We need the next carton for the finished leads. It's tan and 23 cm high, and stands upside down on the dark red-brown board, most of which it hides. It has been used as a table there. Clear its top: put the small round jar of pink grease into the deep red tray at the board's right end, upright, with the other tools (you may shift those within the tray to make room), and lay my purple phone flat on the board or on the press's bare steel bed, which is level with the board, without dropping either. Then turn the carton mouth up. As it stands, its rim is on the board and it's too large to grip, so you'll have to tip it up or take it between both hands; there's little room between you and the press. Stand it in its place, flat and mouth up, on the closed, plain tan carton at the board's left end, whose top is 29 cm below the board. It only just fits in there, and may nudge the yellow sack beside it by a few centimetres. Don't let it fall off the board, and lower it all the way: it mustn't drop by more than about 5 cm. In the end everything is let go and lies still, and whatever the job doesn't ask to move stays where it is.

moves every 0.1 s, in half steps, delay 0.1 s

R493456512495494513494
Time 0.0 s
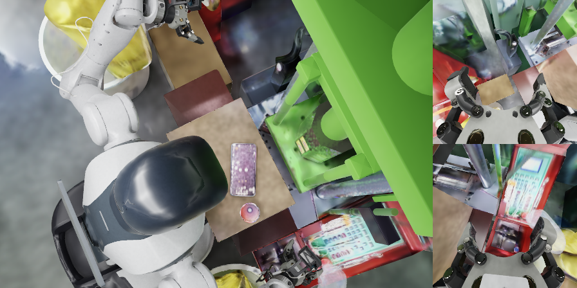C581 R575857215561560553566499425121e467842169 L494816393582558505506501400121e395825344

R485412522488486525494
R491376529482480523490e664460398
R492378525482482523493e677384345
R483394526476480521490
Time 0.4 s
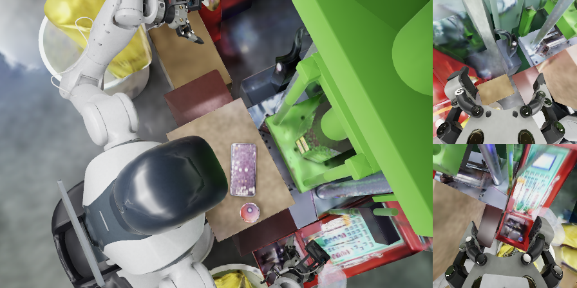C581 R570838221540574554572511432111e489832155 L494816393582558505506501400121e395825344

R474412522469480522493
R462428525466482521491e627294426
R455442525465486518494e595258452
R449462525464488514492
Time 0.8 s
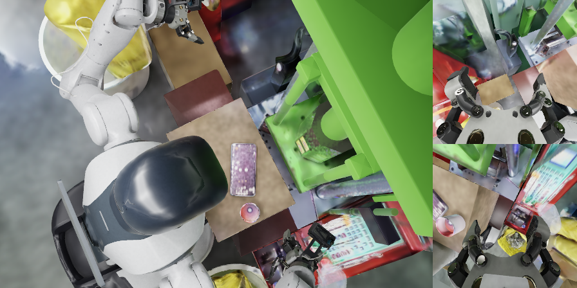C581 R560823229517588544579515440101e513795138 L494816393582558505506501400121e395825344

R453474515464490509495
R458488507469494507500
R453496513469492507495e517356563
R442498526469490511495
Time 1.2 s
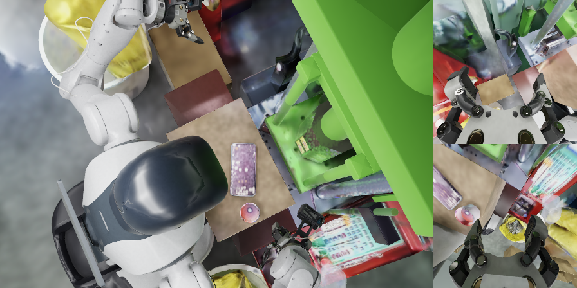C581 R550819233509596528581510442095e519754142 L494816393582558505506501400121e395825344

R452498522473490508500
R452502523476490505495
R442504530477492508495
R442506530478492506500
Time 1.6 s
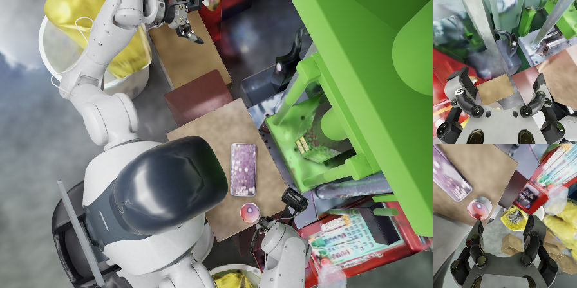C581 R538818239501599512584506445089e523738155 L494816393582558505506501400121e395825344

R466506519486494503500
R476512516492498499500
R475516518
R472518515494498498500
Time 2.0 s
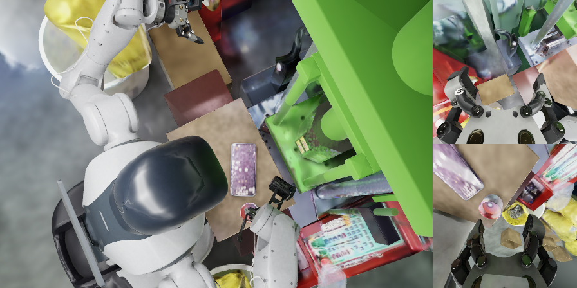C581 R533820242500600506584503446088e525732165 L494816393582558505506501400121e395825344

R476514512
R481512510496500498500
R484510508
R486508507496498500500
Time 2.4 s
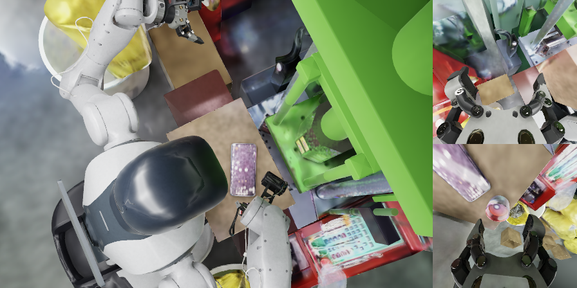C581 R529822245502600504584501446088e527730170 L494816393582558505506501400121e395825344

R489508506
R491506505
R491506505498502499500
R490506504
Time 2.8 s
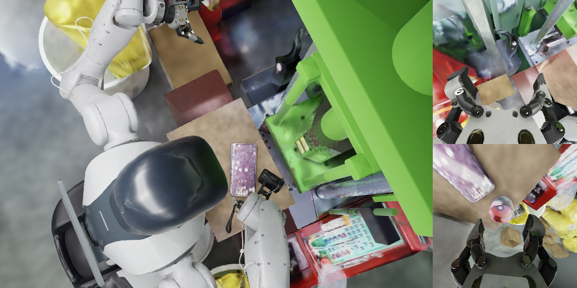C581 R527823246502600502584500446088e527729173 L494816393582558505506501400121e395825344

R492506503
R496504500
hold
hold
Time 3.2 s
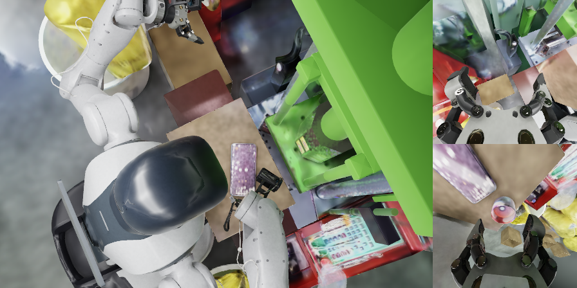C581 R526824247502600501584499446088e528729175 L494816393582558505506501400121e395825344

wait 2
R497514501500500500494
R495528502500500500494
R494532498
R497528497
R501520498
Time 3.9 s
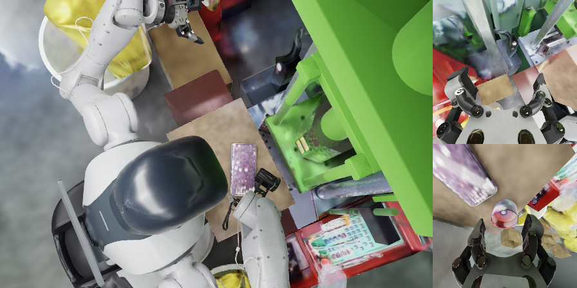C581 R525829247502600502584500446083e530730176 L494816393582558505506501400121e395825344

R501516498
R501508498498498499463
R501504498498498499463
R500500500500500500475
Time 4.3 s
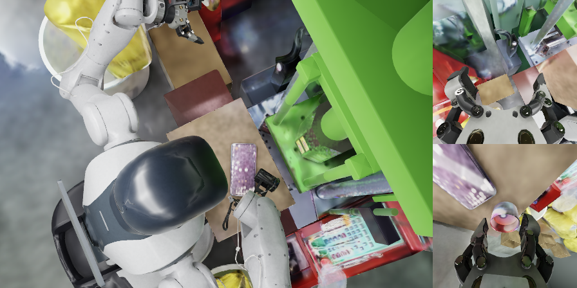C581 R525831247502600501584499446063e531730177 L494816393582558505506501400121e395825344

R500500500500500500484
R500500500500500500484
R502500501500500500484
R502486501
R500472500
R504444502
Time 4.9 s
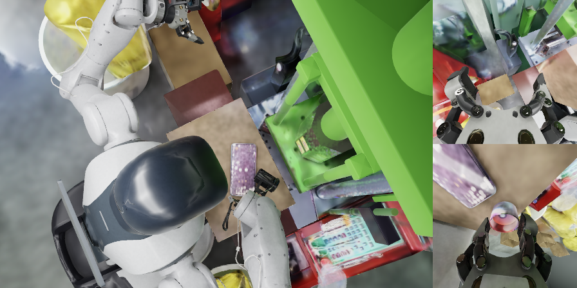C581 R525829246501600500584499446062e530729176 L494816393582558505506501400121e395825344

R505426498
R507448503
R507480505
R502496501
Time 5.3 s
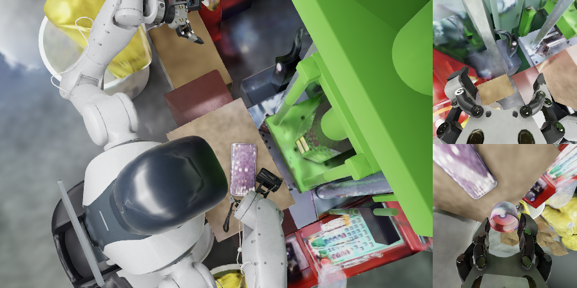C581 R526820246502600501584499446062e526728172 L494816393582558505506501400121e395825344

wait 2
R518498477500504500490
R535498452500508500490
R542500439502510501490
R527498461503508499490
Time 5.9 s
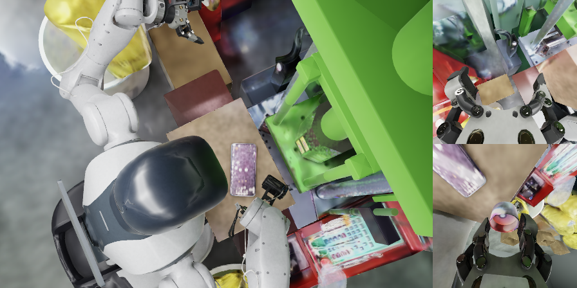C581 R531820238502600500582498443062e524730166 L494816393582558505506501400121e395825344

R527500461502508501490
R536500448500508500490
R541500441502512501490
R528498464503508499490
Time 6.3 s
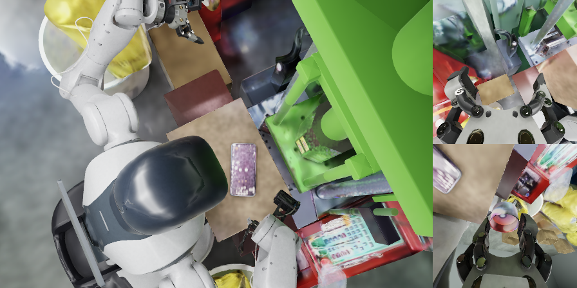C581 R538820228502600500579498439062e521735156 L494816393582558505506501400121e395825344

R526508463503508499490
R533518451500508500490
R536524443501510503490e476522464
R525514465502508501490e477502482
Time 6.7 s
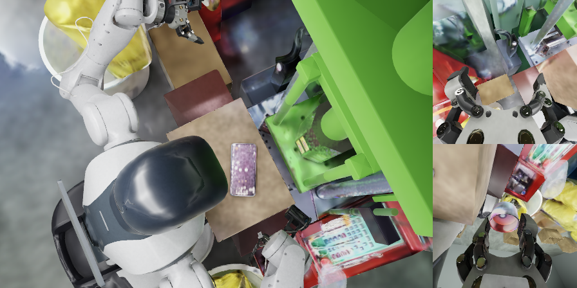C581 R544823219502600500576499435062e518741149 L494816393582558505506501400121e395825344

R524524469501508498490
R526542463501508498490
R524552456501510503490
R513534473501506503490e494504493
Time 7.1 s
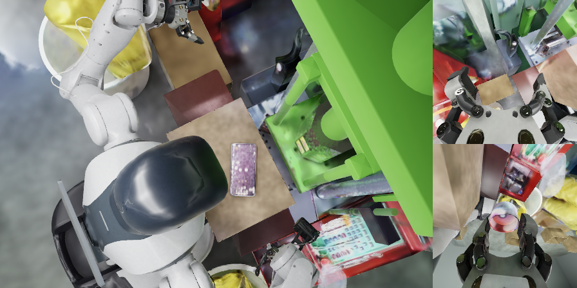C581 R549830212502600500572499431062e515743145 L494816393582558505506501400121e395825344

R512540481500506500490e500500500
R514556476
R509570471499506502490
R503548482501506503490
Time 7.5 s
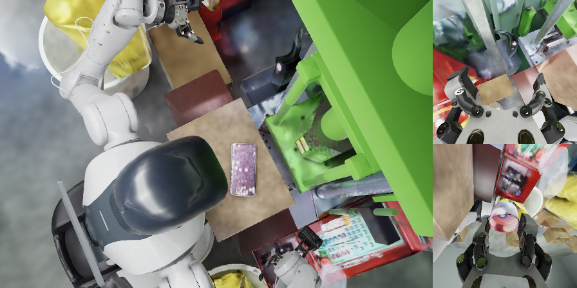C581 R552840208503600501570498429062e516746144 L494816393582558505506501400121e395825344

R502548484
R510560480500504500490
R505572476499508502490
R502548484499506502490
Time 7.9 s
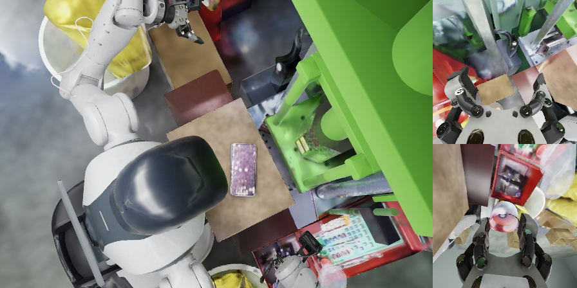C581 R554850205503600501568498427062e519749143 L494816393582558505506501400121e395825344

R502548484498504504490
R510560480500504500490
R507574477501506503490e515552489
R500550485e509542489
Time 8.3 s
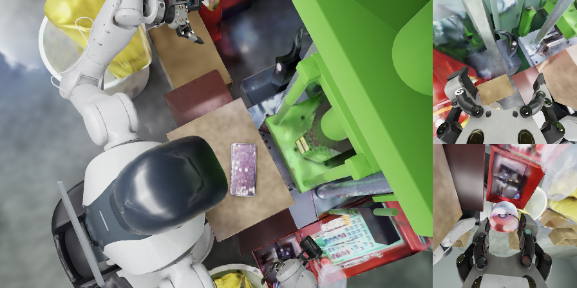C581 R556862200503600500565498424062e522756143 L494816393582558505506501400121e395825344

R499550487501506503490
R507562483
R506574479499506502490
R502550486
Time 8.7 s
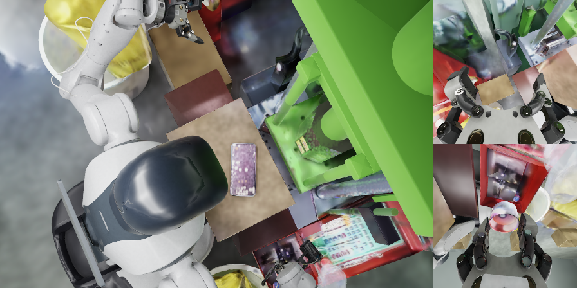C581 R558874197503600501563499422062e524763142 L494816393582558505506501400121e395825344

R499552487
R505562487500504500490
R501576481499506502490
R497552486
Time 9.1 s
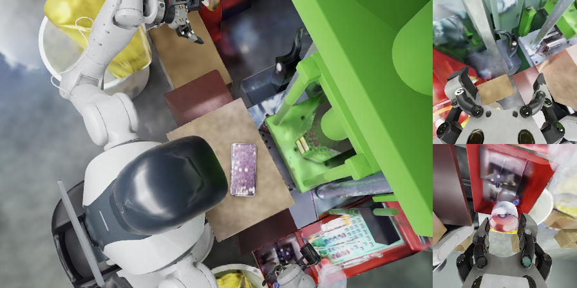C581 R559885195503600501560499420062e528769143 L494816393582558505506501400121e395825344

R493554486
R501564492500502500490
R498576484
R495552487
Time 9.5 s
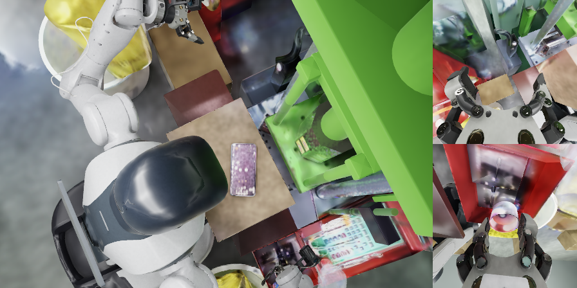C581 R560897193504600502559499419062e533773147 L494816393582558505506501400121e395825344

R493550491497500503490
R499554497
R496556494e527528530
R496540494
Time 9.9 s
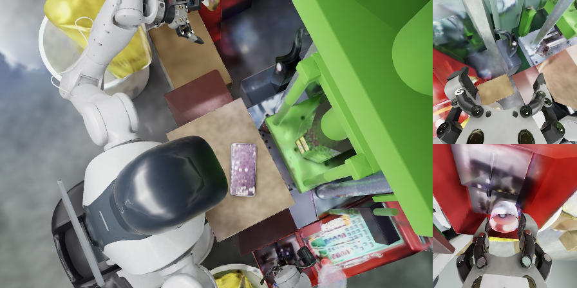C581 R560907192503600501558499419062e538777152 L494816393582558505506501400121e395825344

R496532498
R497528501
R497526501
R498522499
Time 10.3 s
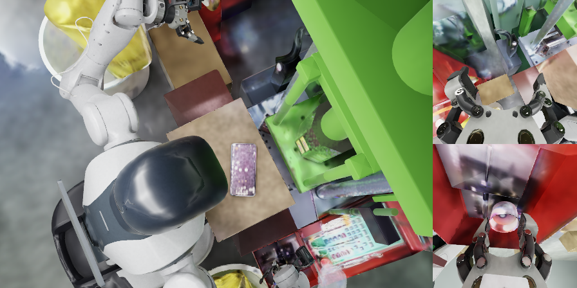C581 R559912191502600500558499419062e541780156 L494816393582558505506501400121e395825344

R497518501e518498529
R499514502e520496530
R501510498
R502510501
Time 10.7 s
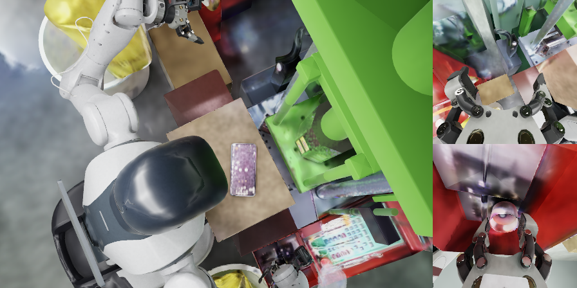C581 R560915191503600500558499419062e544781160 L494816393582558505506501400121e395825344

R497514501
R499510502e514498525
R499504502500502500514e513494521
R503500499498500499512
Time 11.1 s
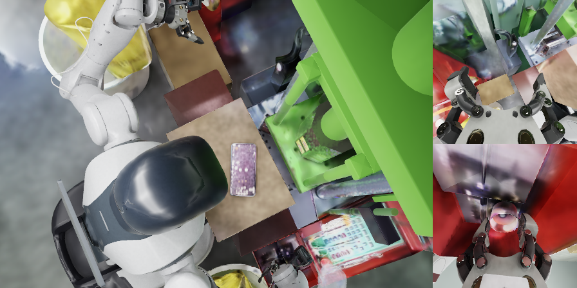C581 R559917191502600501558499418063e545781162 L494816393582558505506501400121e395825344

R504500502500500500510
hold
hold
hold
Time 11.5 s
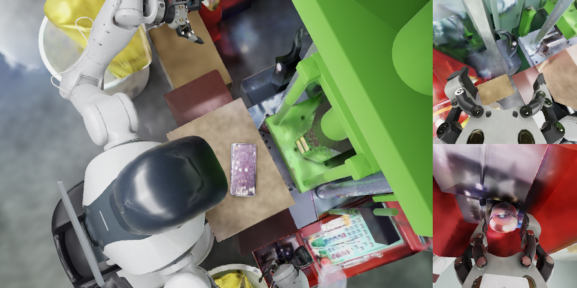C581 R559917191502600500558499418073e545780162 L494816393582558505506501400121e395825344

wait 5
R500452500503496499500
R499404502505492498500
R504384510513488495500
R505386519517482494500
R499410528520476493507
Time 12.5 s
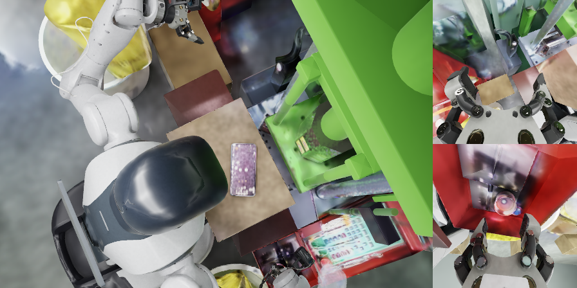C581 R557898192502600506566503425073e537769153 L494816393582558505506501400121e395825344

R498432536523472492507e447470455
R493452534524470495509e459480468
R490462535524470495505
R491468533523470492507
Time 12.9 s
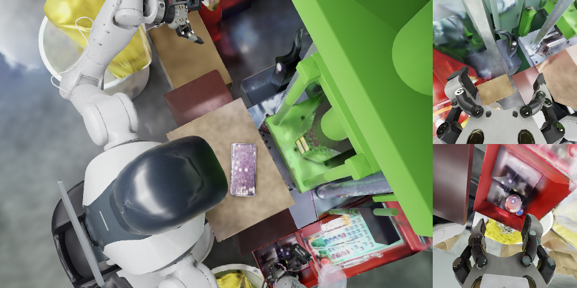C581 R556887198502597523581512443083e529762146 L494816393582558505506501400121e395825344

R489468532522468494505
R488468530519468495508
R489468528520468493506
R485470533522468494507
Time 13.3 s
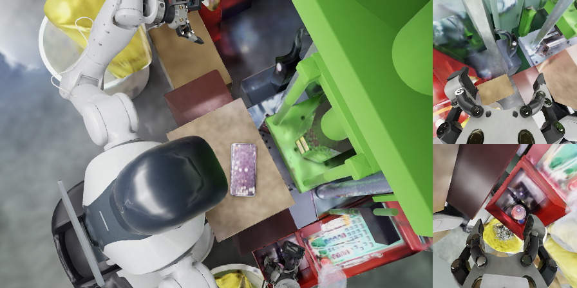C581 R553881205499592538593515466091e527758146 L494816393582558505506501400121e395825344

R484470534522468494500
R482470538522470494505
R480470539522470494500
R476470542525470493500
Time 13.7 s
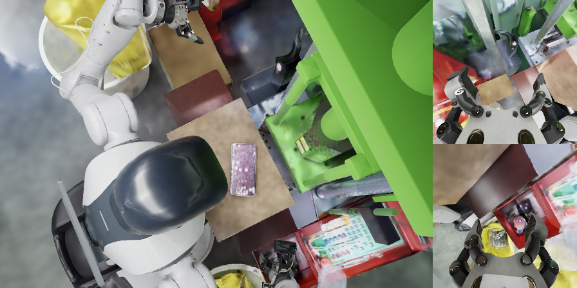C581 R549876211493586550598515488096e526757145 L494816393582558505506501400121e395825344

R473470545525470493500e486520481
R470472548524470495500e487526479
R471470555526472493500
R473472551525474493500
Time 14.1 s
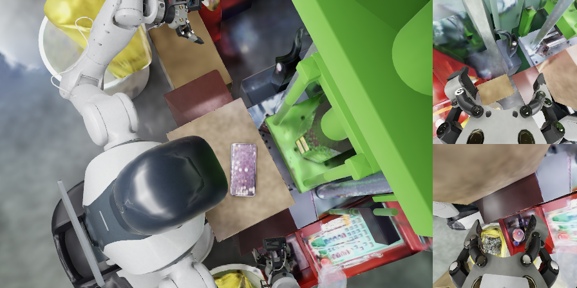C581 R543870221483577562598510515097e524760142 L494816393582558505506501400121e395825344

R476476544521478496500
R481480536517482496500
R489490521510490497500
R489492517509492499500
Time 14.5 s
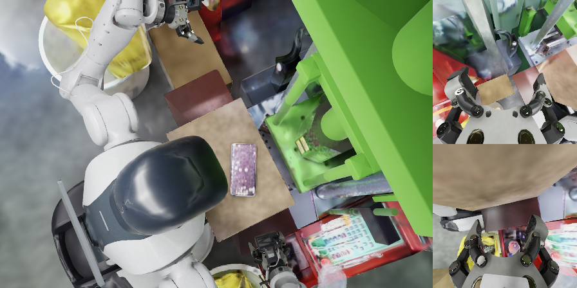C581 R539866227477570567596505528097e523764140 L494816393582558505506501400121e395825344

R488490519510490497500
R491492518510492497500
R492492514507494499500
R491494511506494500500
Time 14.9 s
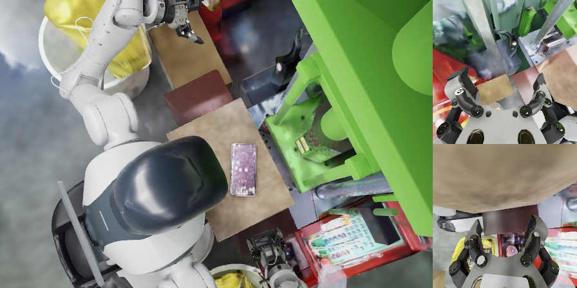C581 R537865230474567570594502534097e522767139 L494816393582558505506501400121e395825344

R493494512505494498500
R493494512505494498500
R493494512507494499500
R494494510506496500500
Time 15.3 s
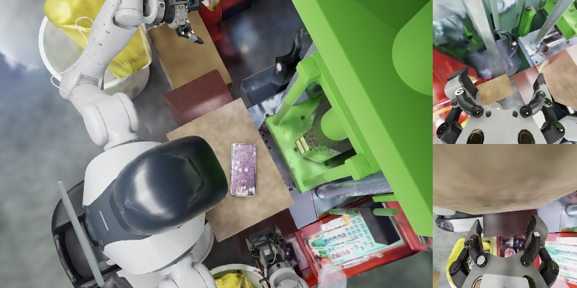C581 R536863232471565570592499538097e522769139 L494816393582558505506501400121e395825344

R498498506
hold
hold
hold
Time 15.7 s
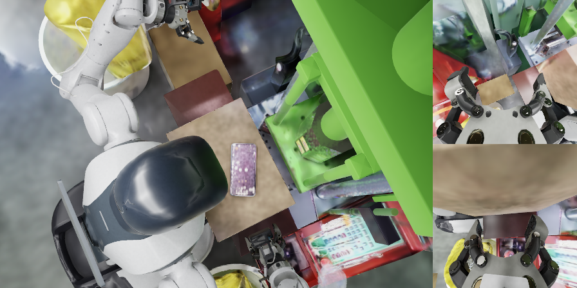C581 R535863232471564571592499539097e521772138 L494816393582558505506501400121e395825344

hold
R491500516
R485500531
R481496536
R483496532
R483496532
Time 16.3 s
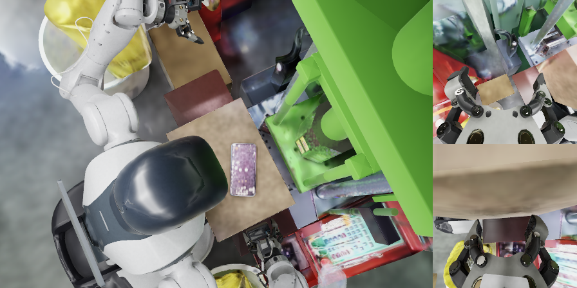C581 R533864237471565570592499539097e519779136 L494816393582558505506501400121e395825344

R481496536e530484521
R483488558508502501500e582416553
R480490561e618372576
R474492574e636360596
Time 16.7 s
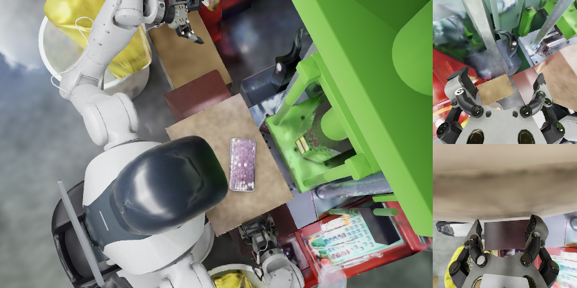C581 R529864243470564571592501539098e517789136 L494816393582558505506501400121e395825344

R466490588e652352616
R460490594e662344633
R458490597e668336648
R461490586e665330651
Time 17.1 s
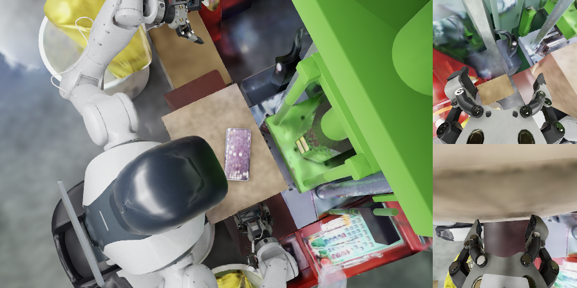C581 R525864254470562572593501537098e523791140 L494816393582558505506501400121e395825344

R466494573498496495500e656328652
R495460524488502493500e603314596
R524428477478506491500e542316539
R558394463466518488500e505316513
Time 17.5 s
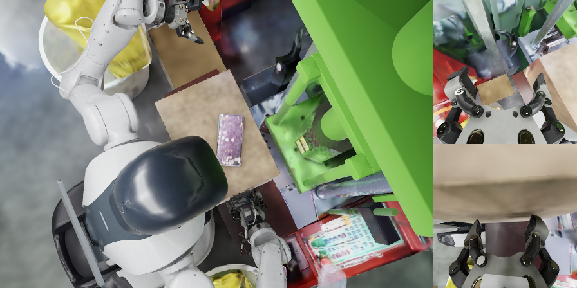C581 R520860262468562572592502539098e532784147 L494816393582558505506501400121e395825344

R580368461457528489500e485322505
R587348471451534489500e479322515
R571376475461528489500e477360510
R559374487461526489500e477366525
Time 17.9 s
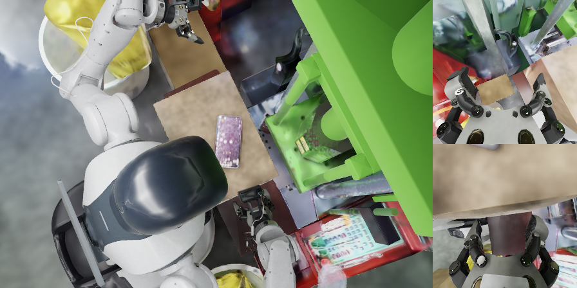C581 R528844259477576561596508526098e534764152 L494816393582558505506501400121e395825344

R527404519465518486500
R494438552473508482500
R477472545477504488500
R470486546479502489500
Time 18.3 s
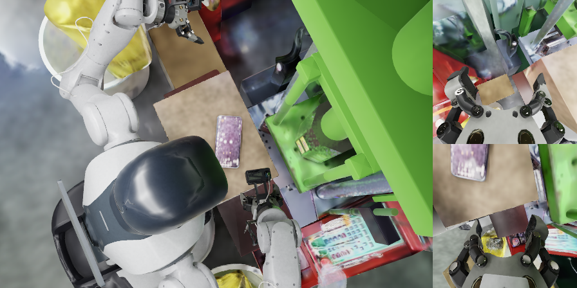C581 R530830265489588546599505513098e534743165 L494816393582558505506501400121e395825344

R465494555480502490500
R456496560479500489500
R470498537485498494500
R469498539485498494500
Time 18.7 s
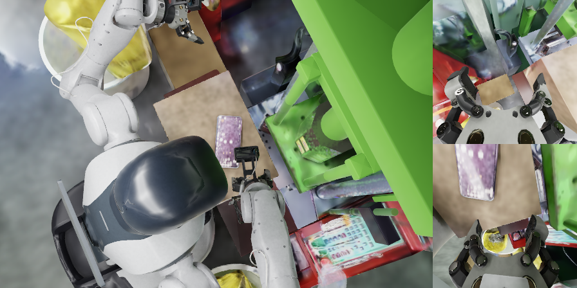C581 R523828275496594535599500511098e535732186 L494816393582558505506501400121e395825344

R465496548481504492500
R455494562480500490500
R471498540488500493500e491492574
R473500541487502495500e491500576
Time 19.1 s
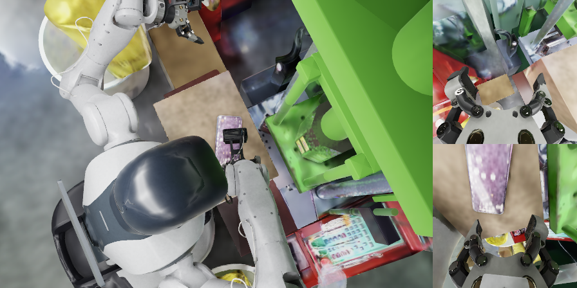C581 R517827284501597524600496509098e532728204 L494816393582558505506501400121e395825344

R468500552481504494500
R462500562481502494500
R474502543487502495500
R486508535490506498500
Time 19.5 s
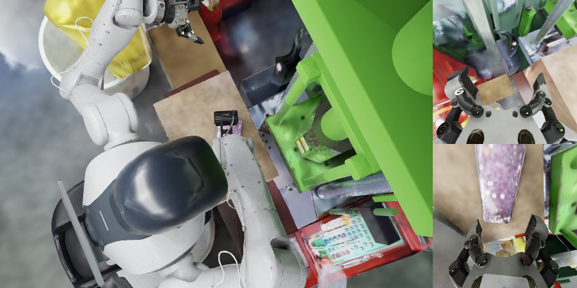C581 R512827294505599512600494506098e529728219 L494816393582558505506501400121e395825344

R493510534490508503500
R493510534490506503500
R493510527493506501500
R494510521495504502500
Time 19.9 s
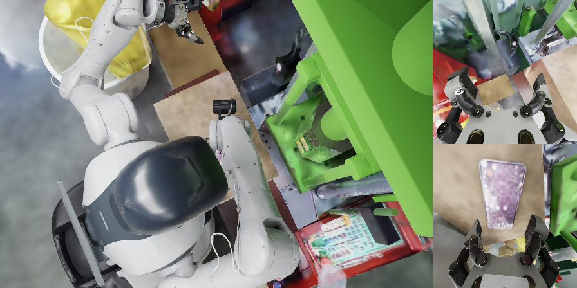C581 R510828300505600506600495502098e526730228 L494816393582558505506501400121e395825344

R496508516496504500500
R497506512496504500500
R498504510
R498504510496504500500
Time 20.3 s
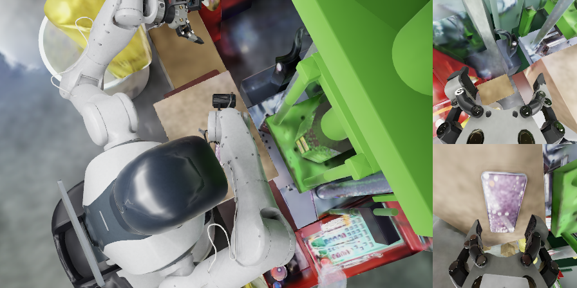C581 R510829303504600504600496500098e525732233 L494816393582558505506501400121e395825344

R498504510
R498506510497502501500e507518516
R500504506e510516508
R497502503
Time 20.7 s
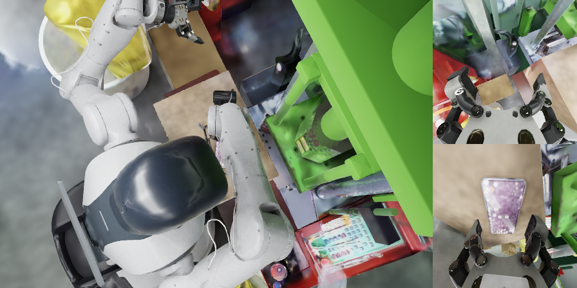C581 R510830305504600502600496498098e525734235 L494816393582558505506501400121e395825344

hold
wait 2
R500516489498504499500
R499532480498508499500
R499534480499506502500
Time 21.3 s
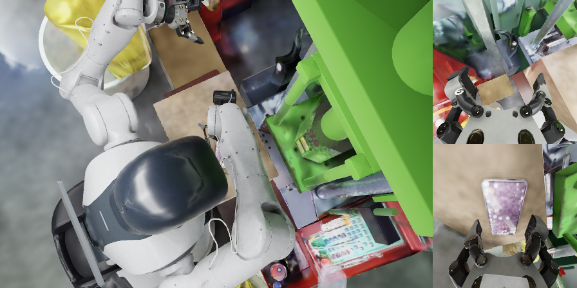C581 R509833304505600502600496496098e526735235 L494816393582558505506501400121e395825344

R499526487e520520498
R500516494e518518499
R497510497
R500504500500500500460
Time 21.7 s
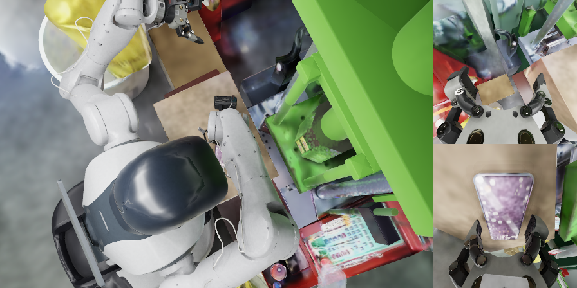C581 R509837302503600501600497495098e529738235 L494816393582558505506501400121e395825344

R502500501500500500460
R502500501500502500462
R500500500500500500473
R500500500500500500473
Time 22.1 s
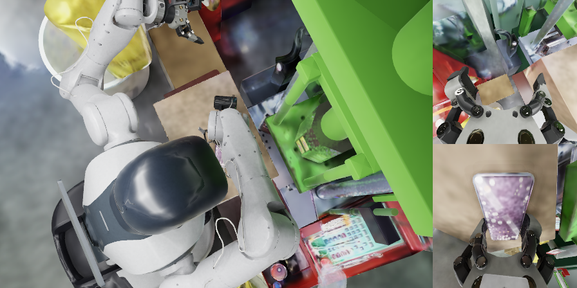C581 R509837302504600501600496495076e529738235 L494816393582558505506501400121e395825344

R500500500500500500473
R500490500
R500478500
R501454498
R505434498
